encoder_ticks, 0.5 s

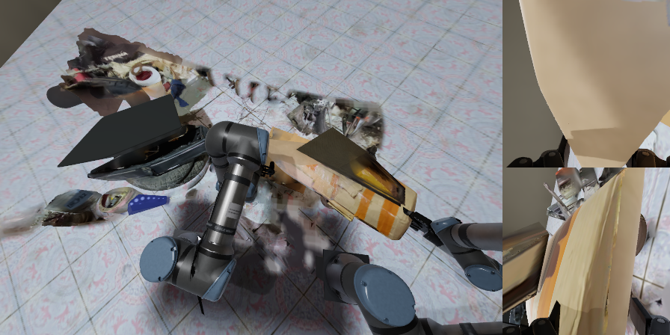R joints -152 -144 -117 -52 155 -57, 286 -600 139, 66 68 -31, -7 -35 -93, 69. L joints -101 -172 -111 90 89 90, 582 52 137, 96 -19 -23, -22 5 -97, 54. Camera 84 5 1017, 37 11 -92, 12 -99 -7
318,413,714,1458,3811,1397,69,903,87,789,3071,3065,3071,54

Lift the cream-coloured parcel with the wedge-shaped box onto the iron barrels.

317,400,716,1465,3811,1396,28,903,75,797,3071,3066,3071,17
